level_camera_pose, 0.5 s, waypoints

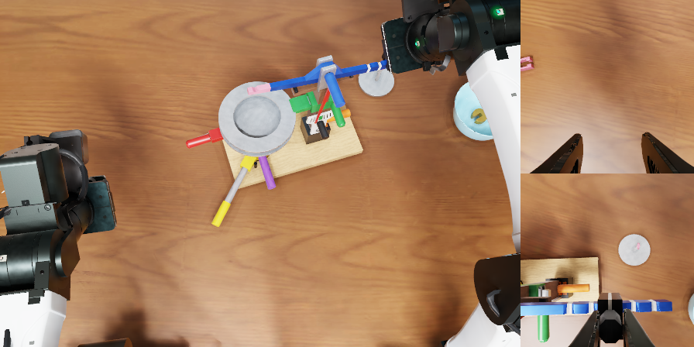R 195 629 415, -13 87 48, 96 0 27, 12. L -246 698 220, -7 82 56, 99 0 13, 35. Camera 898, 0 94 33, 100 0 0
R549657354487587548596500527012 L438674305493582556599500513035

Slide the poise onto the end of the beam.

R549660354487587548596500527000 L438675305492582556599500513036
